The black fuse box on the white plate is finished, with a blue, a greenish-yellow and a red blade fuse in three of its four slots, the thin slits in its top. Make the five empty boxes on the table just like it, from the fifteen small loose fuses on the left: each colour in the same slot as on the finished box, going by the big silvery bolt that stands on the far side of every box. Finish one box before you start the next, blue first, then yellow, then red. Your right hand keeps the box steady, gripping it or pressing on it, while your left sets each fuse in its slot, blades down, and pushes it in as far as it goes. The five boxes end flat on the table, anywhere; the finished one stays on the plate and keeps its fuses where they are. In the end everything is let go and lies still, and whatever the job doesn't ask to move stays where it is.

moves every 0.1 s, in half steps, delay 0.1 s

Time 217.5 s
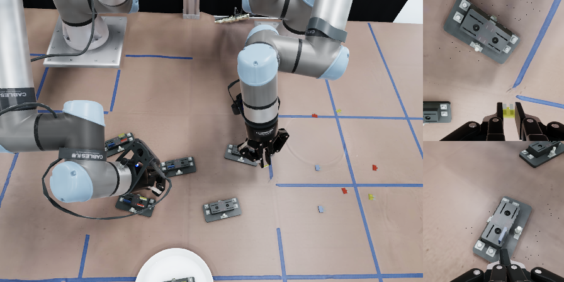C559 R480697337547578542567500426000 L541682339523594474593487535016

L282524520470516504490
L268526538470516508490
L278524552472516510490
L293522560474514512490
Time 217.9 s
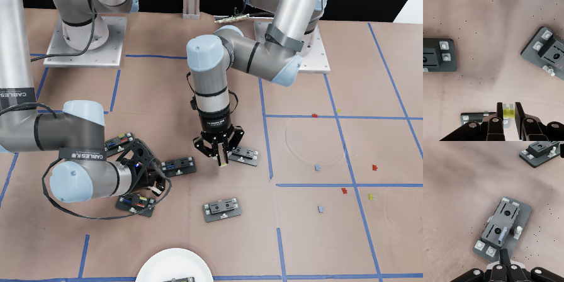C559 R480697337547578542567500426000 L513684342518590461595493529016

L331518554478512510490
L386514541486508508490
L432510525492504504490
L464506512
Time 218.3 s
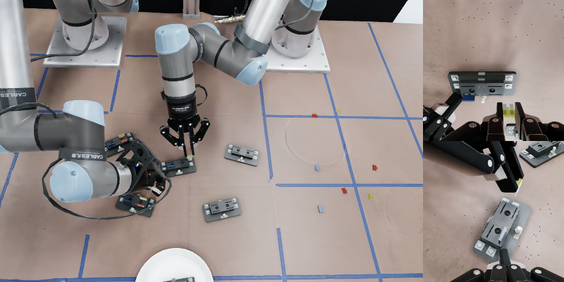C559 R480697337547578542567500426000 L494686348513587452597499525016

L482504504
L492502502
L496502500
hold
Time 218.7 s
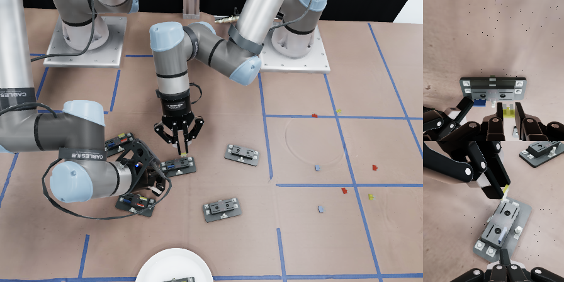C559 R480697337547578542567500426000 L492686349513587452597500525016

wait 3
L500508500
L500512500
L500514502
L500512500
L500512500
